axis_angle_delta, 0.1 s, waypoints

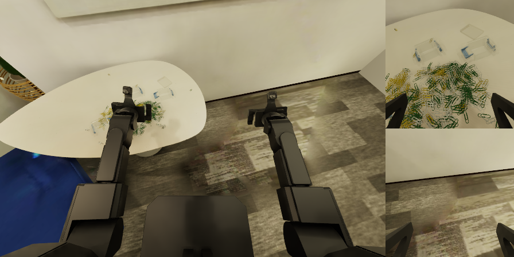R 602 -280 136, 82 -10 -56, -1 -99 16, 99. L 615 269 154, 85 8 -52, 2 -99 -12, 99. Base. Camera 220 26 659, 49 0 -87, 0 -100 0

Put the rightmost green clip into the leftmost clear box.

left position: 0.0 0.0 0.0
base: 1.4 -0.3 -0.4
